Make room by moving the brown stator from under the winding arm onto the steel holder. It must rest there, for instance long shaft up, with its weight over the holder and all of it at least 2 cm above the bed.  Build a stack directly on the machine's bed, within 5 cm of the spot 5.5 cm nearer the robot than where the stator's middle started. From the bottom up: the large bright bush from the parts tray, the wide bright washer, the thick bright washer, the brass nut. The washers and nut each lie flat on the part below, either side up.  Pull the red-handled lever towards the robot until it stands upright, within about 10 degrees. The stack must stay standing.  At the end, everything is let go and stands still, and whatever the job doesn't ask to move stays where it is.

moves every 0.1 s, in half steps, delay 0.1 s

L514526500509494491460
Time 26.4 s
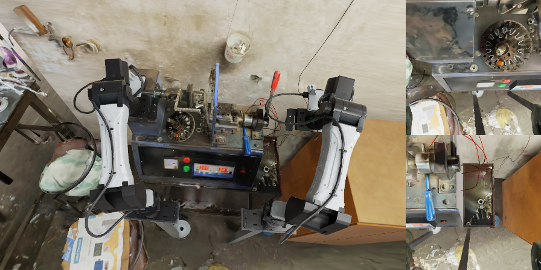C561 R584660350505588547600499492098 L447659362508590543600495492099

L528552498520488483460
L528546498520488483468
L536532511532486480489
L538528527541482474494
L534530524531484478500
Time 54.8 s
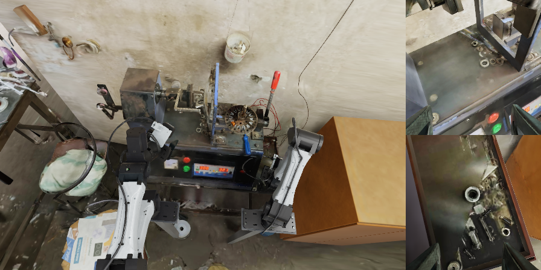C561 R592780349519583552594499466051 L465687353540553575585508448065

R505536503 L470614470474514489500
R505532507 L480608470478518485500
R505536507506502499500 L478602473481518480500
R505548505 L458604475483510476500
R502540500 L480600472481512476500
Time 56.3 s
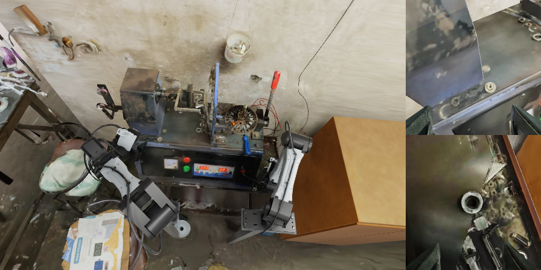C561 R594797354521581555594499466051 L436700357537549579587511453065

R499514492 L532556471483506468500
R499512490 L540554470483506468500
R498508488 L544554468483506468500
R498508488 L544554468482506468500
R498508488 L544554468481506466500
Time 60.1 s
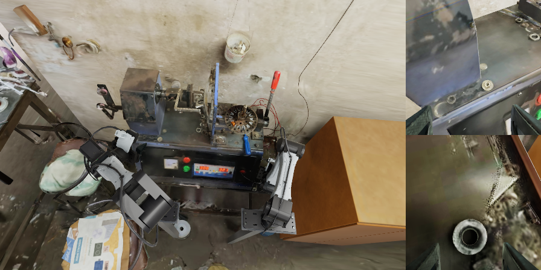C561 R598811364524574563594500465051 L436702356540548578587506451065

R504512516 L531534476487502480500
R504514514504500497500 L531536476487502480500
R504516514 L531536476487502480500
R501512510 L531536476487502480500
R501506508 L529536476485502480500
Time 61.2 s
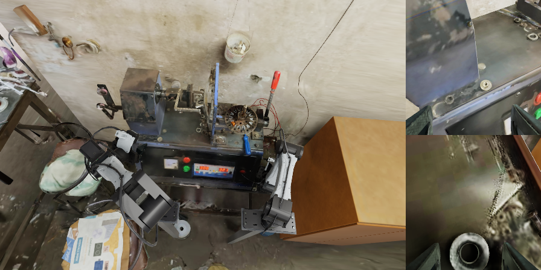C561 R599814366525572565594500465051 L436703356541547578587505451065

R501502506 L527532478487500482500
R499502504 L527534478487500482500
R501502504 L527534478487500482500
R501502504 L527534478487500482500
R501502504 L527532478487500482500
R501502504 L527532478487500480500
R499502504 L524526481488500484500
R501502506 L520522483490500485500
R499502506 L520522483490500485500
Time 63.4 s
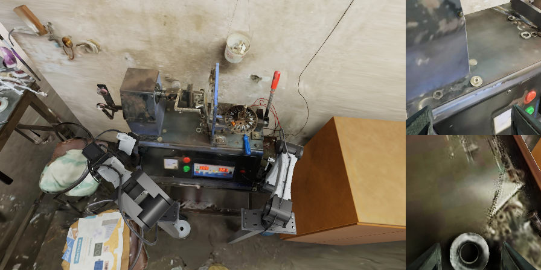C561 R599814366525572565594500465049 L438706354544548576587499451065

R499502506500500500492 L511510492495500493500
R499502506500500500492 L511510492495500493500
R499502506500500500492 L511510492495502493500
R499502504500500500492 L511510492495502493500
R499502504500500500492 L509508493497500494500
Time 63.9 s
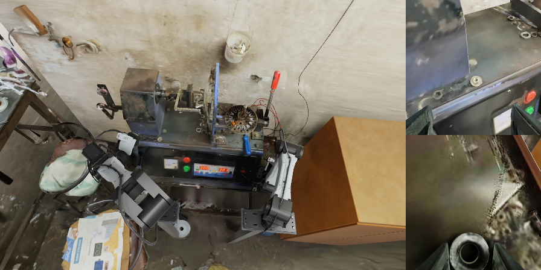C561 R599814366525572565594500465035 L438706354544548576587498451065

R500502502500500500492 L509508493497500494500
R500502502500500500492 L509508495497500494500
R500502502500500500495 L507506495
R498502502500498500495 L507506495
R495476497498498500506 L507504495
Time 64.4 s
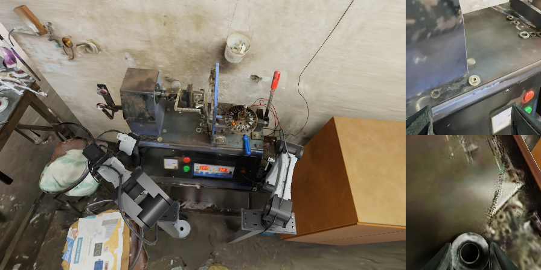C561 R599814366525572565593500465032 L439706354544548576587497451065

R493450491 L507504495
R492424489496498501500 L507506495
R501400508 L507506495
R507382519506500497500 L507506495
R506376513506498497500 L507506495
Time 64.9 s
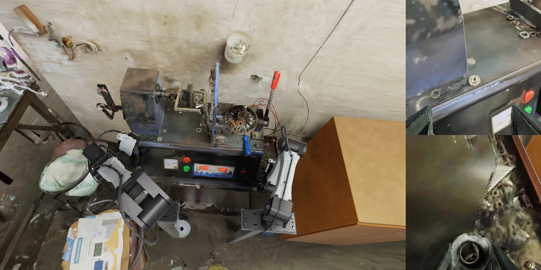C561 R596806360523577560593500465032 L439706354544548576587497451065

R498370488502498498500 L507504495
R494366469500498500500 L506504497
R493362461498498500500 L504502497
R493360463498498500500 L504502497
R492358473 L504502497
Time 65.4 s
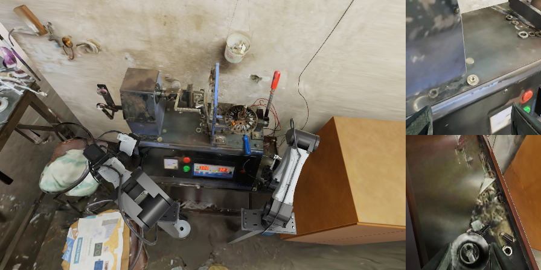C561 R595780352523578558593500463032 L439707354544548575587497451065

R486360474504494497500 L504502497
R482364474504492497500 L504502497
R480370470502490498500
R478374469498490500500
R473378465496488501500
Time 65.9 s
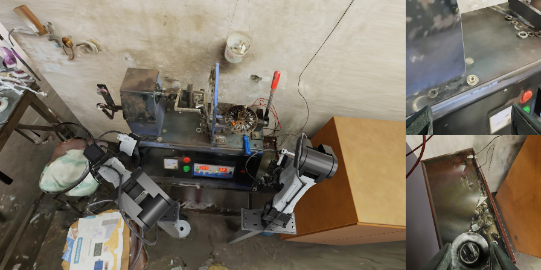C561 R594744350526570567593500464032 L439707353545548575587496451065

R457396451488488504500
R442412443481488507500
R419432451477478507500
R401440457478472505500
R398468464478468505500
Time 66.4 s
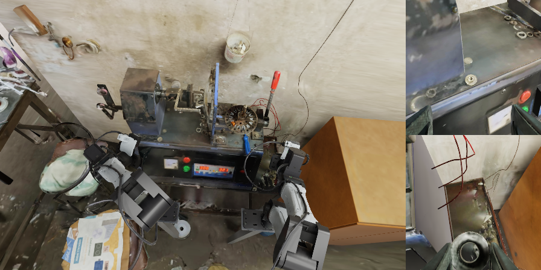C561 R585721348520566573596500474032 L440707353545548575587495451065

R405482469482470502500
R416482479488472502500
R418478491496474499500
R419470501502476500500
R417464509508476499500
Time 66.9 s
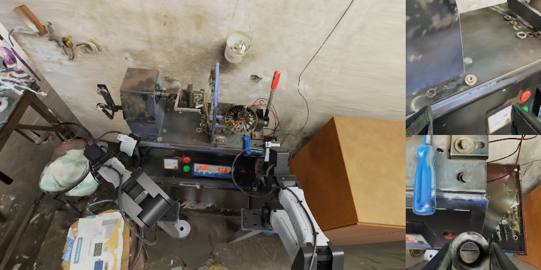C561 R563720342499575567600499502032 L440707353545548575587495451065

R443464514510486501500
R442464516510486501500
R436462519510484501500
R416456520512478502500
R433454523515484504500
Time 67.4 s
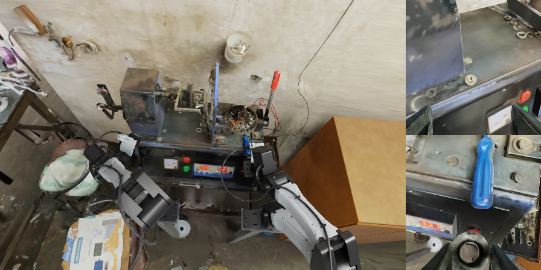C561 R548720341489577563598498519032 L440707353545548575587495451065

R433456527517484506500
R425456530517482506500
R408454533517476508500
R423452531517482510500
R424452537517486510500
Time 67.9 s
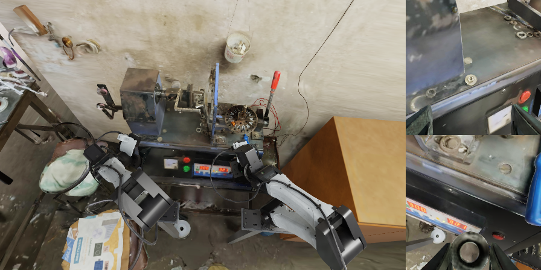C561 R537720341482578560595497532032 L440707353545548575587495451065

R416454538517488510500
R400458540516486510500
R420458535518490512500
R421458541518494512500
R417460544518496512500
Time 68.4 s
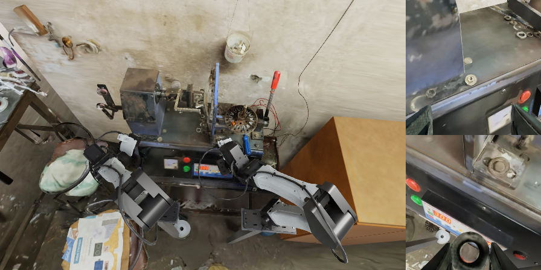C561 R523720344475577559591498542032 L440707353545548575587495451065

R400462548516496512500
R419460541516498512500
R421458543516498512500
R417462544516498512500
R404468548516494510500
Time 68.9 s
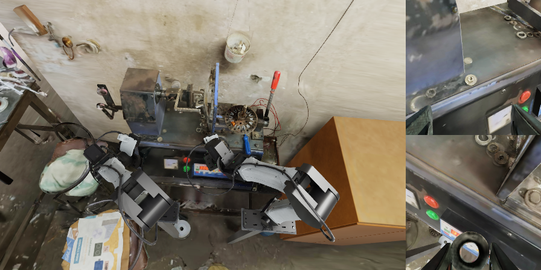C561 R509721349472576559589497546032 L440707353545548575587495451065

R421468539514496510500
R421466539514496512500
R417464542514496512500
R401468546514494510500
R418468535514496510500
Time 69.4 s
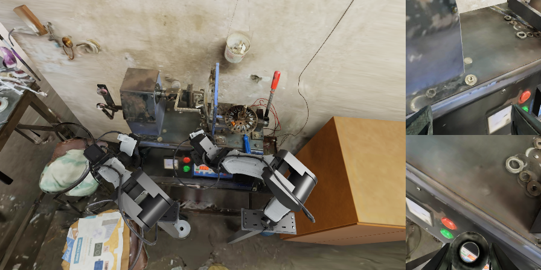C561 R495722355469575559587498549032 L440707353545548575587495451065

R422472535514496510500
R428474534511496509500
R425476539511496509500
R430474536511496509500
R447470525511496509500
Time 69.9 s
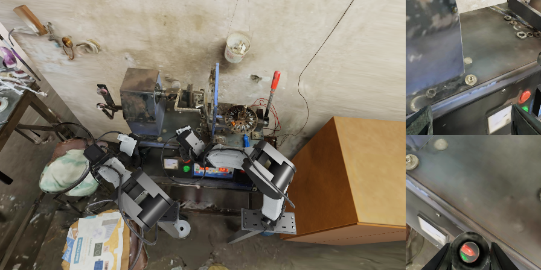C561 R483724361466574559585498552032 L440707353545548575587495451065

R459474524509496507500
R465478523509498507500
R465482525509498507500
R469484524509498507500
R471480524507498507500
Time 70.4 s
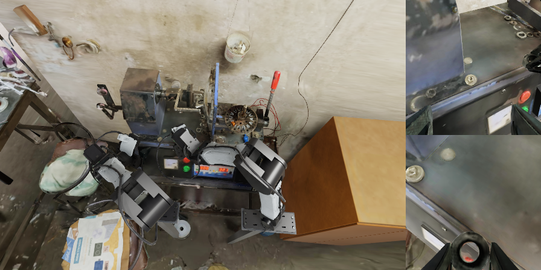C561 R478726364466573559585498552032 L440707353545548575587495451065

R469476524509498507500
R469474524509498507500
R471476522507496507500
R476476519507498507500
R478472515507496507500
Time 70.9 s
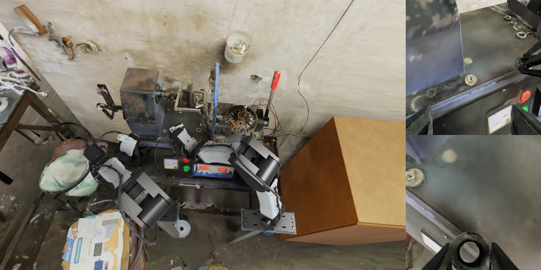C561 R476728365466574558585498552032 L440707353545548575587495451065

R480470515509496507500
R480470515509496507500
R480470515509498507500
R480470515509498507500
R482470515509498507500
R482470515509498507500
R482470513509498507500
R482470513507498505500
R482470513507498505500
R482470513507498505500
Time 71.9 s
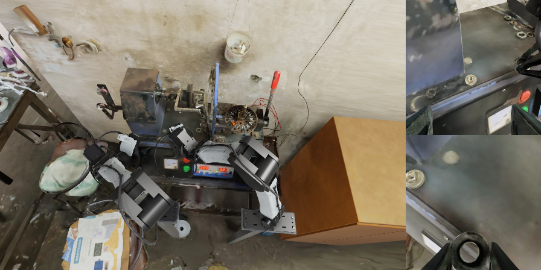C561 R476728366465573559585498553032 L440707353545548575587495451065

R484474512507498505500
R485474510507498505500
R487478510506498503500
R489480508506498503500
R489480508506498503500
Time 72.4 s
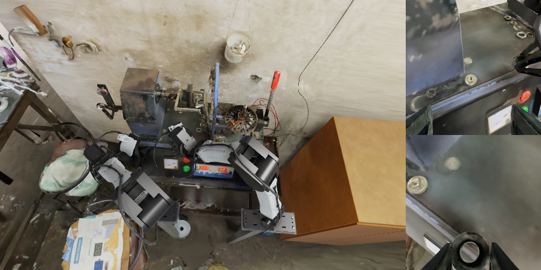C561 R475727366465573559585499553032 L440707353545548575587495451065

R489480508506498503500
R491480509506498503500
R491480509506498503500
R491480509505498503500
R489480508505498503500
R489482508505498503500
R491484507505498503500
R493486505
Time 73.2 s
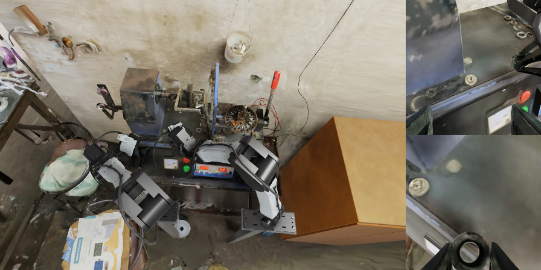C561 R475727366464572559585498553032 L440707353545548575587495451065

R493486505
R486494516
R480502529
R473510538
R473512542
R482502531
R481500527
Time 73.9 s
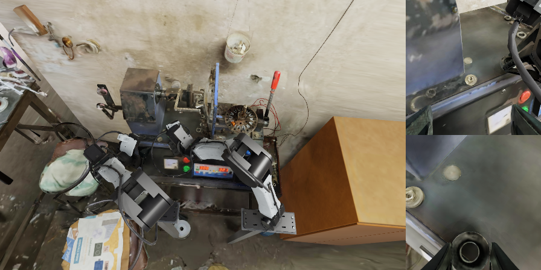C561 R472731371465573559585498553032 L440707353545548575587495451065

R481498525503498504500
R483498523
R488500518
R493504511
R491506509
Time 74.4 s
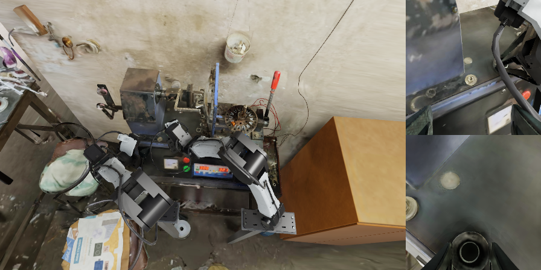C561 R470733373465573559585498553032 L440707353545548575587495451065

R491508511
R493514509500498500500
R497520506
R501518504
R504518501
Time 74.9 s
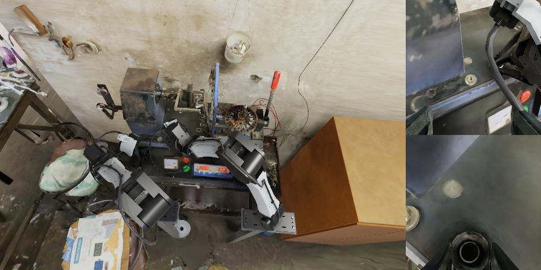C561 R468733375463570561585499553032 L440707353545548575587495451065

R506518499
R506520499495498497500
R508520499495498497500
R508520497495498497500
R508520497495498495500
R508520497495498495500
R508520497495498495500
R508520497495498495500
R508520497495498495500
R508520497495498495500
R508518497495500495500
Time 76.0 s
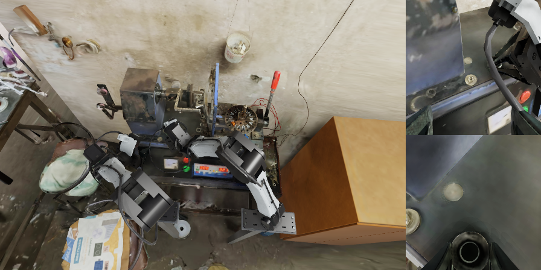C561 R468733375462570561585499553032 L440707353545548575587495451065

R509518495495500495500
R509518493495500495500
R509518493495500495500
R509518493495500495500
R509518493495500495524 L500500500500500500477
R509518493495500495524 L500500500500500500477
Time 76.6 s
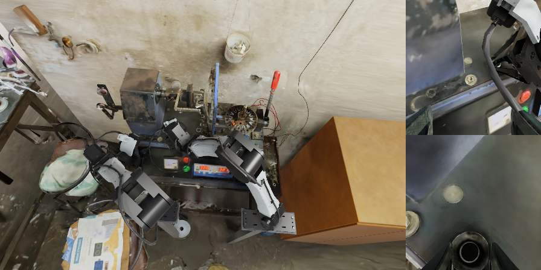C561 R468733376462570560585499553036 L440707353545548575587495451060

R509514493495500497515 L500500500500500500487
R507510493
R505510493
R507510493
R513488480
R522466467
R532446453
R537426446
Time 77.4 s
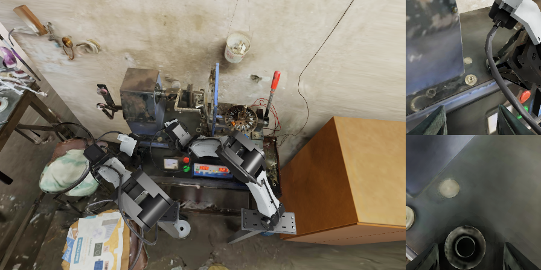C561 R470734374464572559585499553053 L440707353545548575587495451043

R541410448502498502500
R542400450505496507500
R535412459507496507500
R541426462505494507500
R551438461505492505500
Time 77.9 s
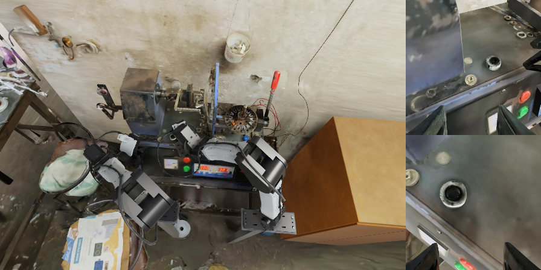C561 R480723365465575557584498554053 L440707353545548575587495451043

R568446454503490504500
R550446469505492507500
R549442475507492509500
R552444471507490507500
R567446460505488505500
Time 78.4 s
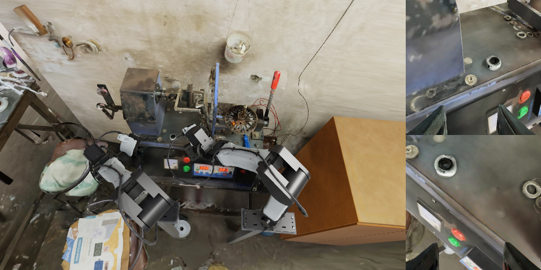C561 R492719358464576554582498558053 L440707353545548575587495451043

R549448471505490507500
R551448475505490507500
R557454474505490505500
R574456468503488504500
R555456474505490503500
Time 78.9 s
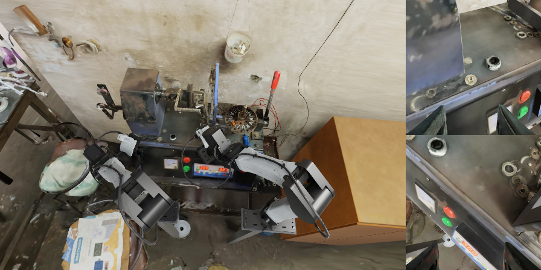C561 R505713352461576552579499561053 L440707353545548575587495451043

R552456481505500503500
R558458482503512504500
R576456481502522502500
R563460487503520504500
R563460491503522504500 L515506508500506500500
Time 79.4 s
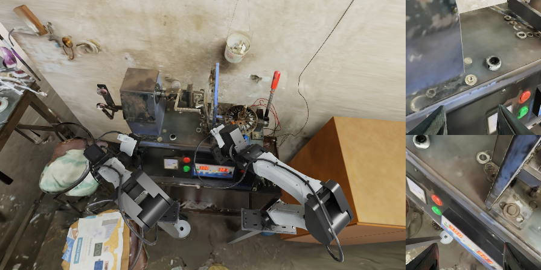C561 R518705350464576555583499556053 L440707353545548575587495451043

R572464496500526502500 L532512516500512500500
R585454502502532502500 L545516522500516500500
R565454503505526503500 L535514519500510500500
R561448504507526505500 L529514520500508502500
R566442507507526505500 L530516524500508502500
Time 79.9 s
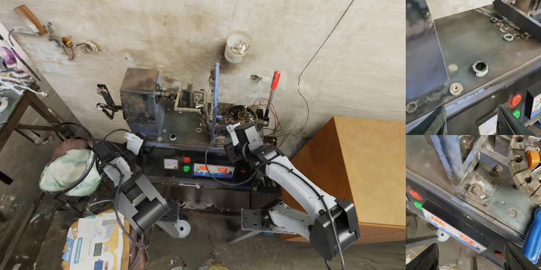C561 R531702350473578556590499544053 L447709355552547571583494444043

R578434509509532505500 L540518527501512504500
R558438508511524505500 L525516523501506504500
R555440507509522505500 L524518525501506504500
R564442509508526503500 L526518529501506504500
R579436515508532503500 L539522531501510504500
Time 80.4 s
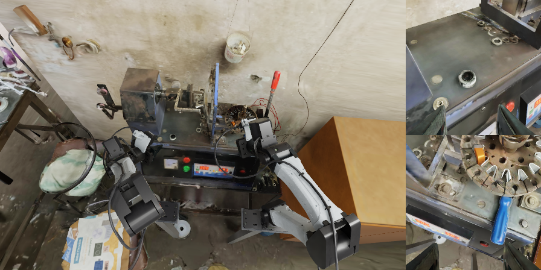C561 R544696351483579559596499528053 L454711359559545567577494437043

R556442510510522503500 L526518527501506504500
R551446519510520503500 L522516529503506506500
R554448529508520501500 L527516533503508506500
R566442541508526501500 L541520535503512506500
R560444556510520501500 L543520534503510506500
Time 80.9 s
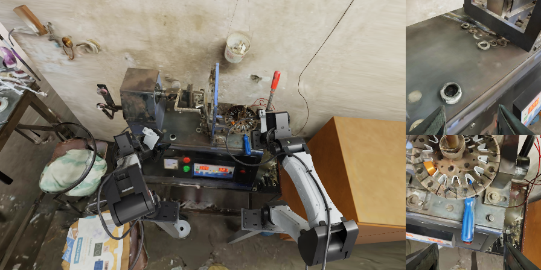C561 R558690356495579561600499510053 L463715362566545561571492430043

R547448564510510501500 L539520537505508505500
R542452571510504501500 L537518537507508505500
R526458555512500500500 L523512533507504505500
R518458558514500500500 L525510533507504505500
R515456569514500500500 L529508536509506505500
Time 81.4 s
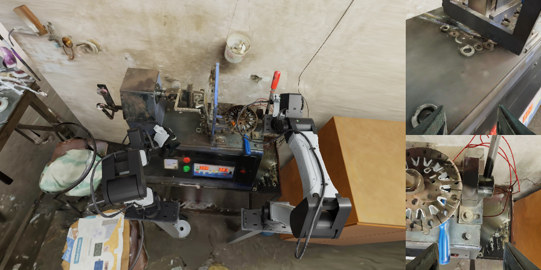C561 R568686367501581559600499500053 L472719366571545553563491423043

R520450588516502500500 L540514541507510505500
R518454572516502500500 L528506541509506505500
R518454570516502500500 L528500545513506506500
R518452574516502500500 L533502546513508506500
R522450590516504500500 L543508547511510505500
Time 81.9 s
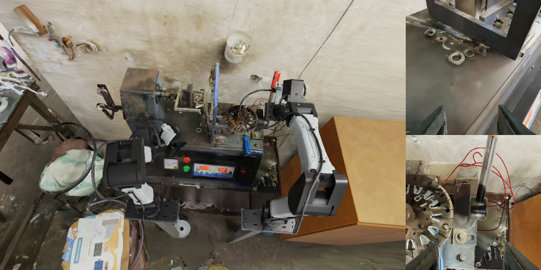C561 R573684382502581559600499497054 L481722369576545547556491418043

R517458568514502500500 L530506540509506505500
R517460566512502500500 L530506540511506505500
R518456570512504500500 L534506542511508505500
R521452582514504500500 L540512545508512503500
R517460564512504500500 L533510538508508503500
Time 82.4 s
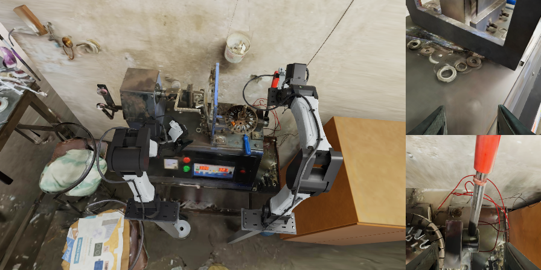C561 R577681398504579561600499495054 L489725374580544540548491413043

R515466548508504501500 L521506533508504503500
R512464541508504501500 L516504528507500505500
R512462541510504499500 L512504529507500505500
R511466535508504499500 L510504529505498505500
R510470529508502499500 L507506525505498505500
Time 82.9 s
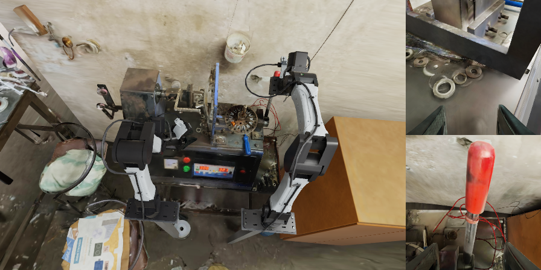C561 R580680407505579561600499494054 L492726376582544538545492411043

R509470523508504499500 L507506523505496505500
R509470519508504501500 L507508521505496505500
R509468519508504499500 L505508522505496505500
R509468521508504499500 L505506524505498505500
R509470519508504499500 L505504524505498505500
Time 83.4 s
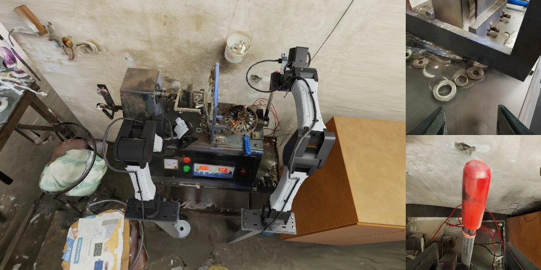C561 R581680412505579561600499493054 L492727377581544538546492411043

R506472513508504499500 L505504524505498505500
R505472507508502499500 L504506518503498506500
R503472504508502501500 L504508514503498506500
R503470504510502501500 L504508514503496506500
R503470506510502499500 L502508514503496506500
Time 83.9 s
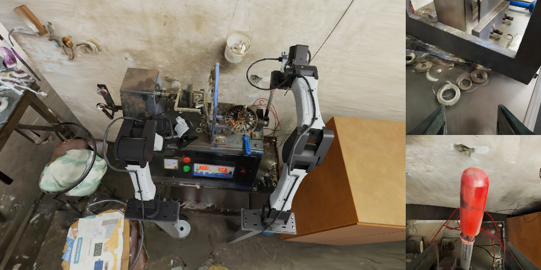C561 R581680413505579560600499493054 L493726378581544538545493411043

R501470506510502499500 L502508514503496506500
R501470506510502499500 L502508514
R501470506510502499500 L502506514
R501470506510502499500 L502506512
R503470506510502499500 L502506512
R501470506510502501500 L502506512
R501472506508502501500 L502506512
R501474504508502501500 L502506512
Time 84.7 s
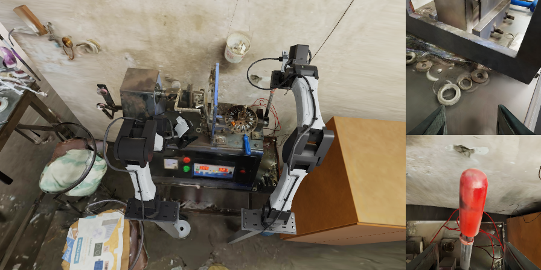C561 R582679413505579561600499492054 L493727379581544539546494411043

R501476504508502499500 L502506512
R500482502506502499500 L502504512
R500484502506502499500 L504504512
R500482502506502501500 L504502512
R500482502506502501500 L502502512
R500482502506502501500 L502502512
R500482502506502501500 L502502512
R500484502506502501500 L502502512
R500484502 L502502512
R500484502 L502502512
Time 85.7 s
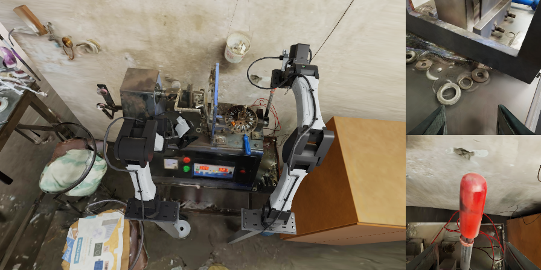C561 R582678413505579562600499492054 L493727379580545539546494412043

R500484502 L501502510
R500484502 L501500508
R500484500 L501498504
R500486498
R500488498
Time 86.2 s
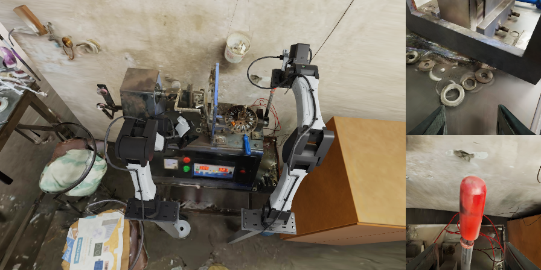C561 R582678414506578563600500492054 L493728380580546540547495412043

R499488496
R499488496
R499488496 L503500508
R499490496 L506502511
R499490496 L508504515498500502500
R499490496 L508506515
R499490496 L508506515
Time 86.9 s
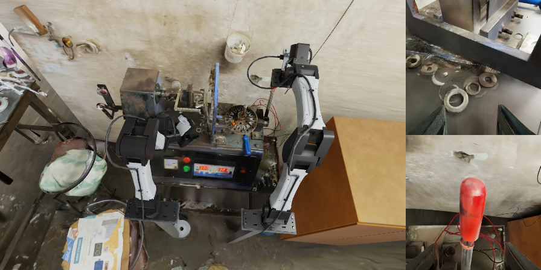C561 R582678414506578563600500491054 L494727382580545540547496412043

R499490496 L505510509
R499490496 L505514505494500503500
R499490496 L505512507494500503500
R499490496 L507512509494500503500
R499490496 L508512511494500503500
